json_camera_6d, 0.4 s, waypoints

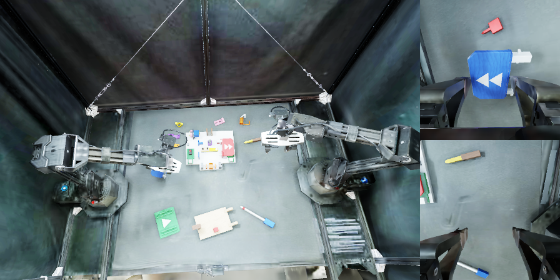R 264 43 955, 2 43 90, 100 -1 -1, 62. L -217 113 1024, -26 16 95, 94 28 20, 52. Camera 1036, -2 -43 -90
{"right": {"position": [0.264, 0.043, 0.955], "rotation": [-0.007, -0.901, 0.435, 1.000, -0.015, -0.015], "gripper": 0.062}, "left": {"position": [-0.217, 0.113, 1.024], "rotation": [0.235, -0.946, 0.224, 0.938, 0.281, 0.204], "gripper": 0.052}}

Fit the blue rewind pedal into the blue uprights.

{"right": {"position": [0.263, 0.043, 0.955], "rotation": [-0.007, -0.901, 0.434, 1.000, -0.015, -0.015], "gripper": 0.062}, "left": {"position": [-0.194, 0.068, 1.021], "rotation": [0.160, -0.951, -0.264, 0.950, 0.076, 0.304], "gripper": 0.045}}
